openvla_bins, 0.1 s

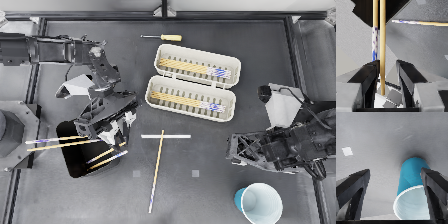R 191 101 522, -1 29 96, 99 17 -4, 56. L -108 75 531, 16 88 45, 53 -46 71, 17. Camera 691, 0 -28 -96

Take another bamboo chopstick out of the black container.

128 128 128 128 128 128 255 128 126 126 128 129 127 0
